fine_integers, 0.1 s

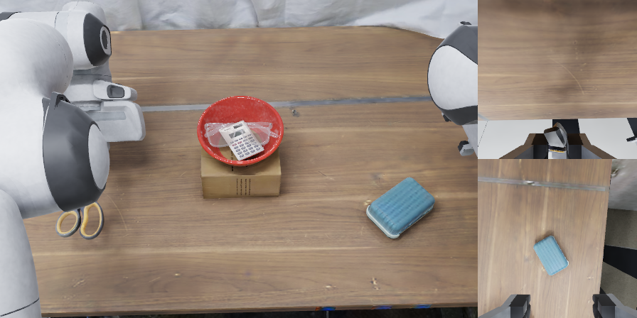R 457 -298 295, 0 0 -100, -100 -8 0, 50. L 560 296 100, -79 -1 -62, -1 -100 2, 14. Camera 11 43 874, 57 -2 -82, -4 -100 0
45653,-29771,29495,-23118,21253,-8,4963,56031,29597,9958,28115,-237,-13643,1378

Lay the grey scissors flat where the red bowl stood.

45654,-29770,29507,-23118,21253,-8,5022,56338,30542,7842,28348,-602,-13891,0
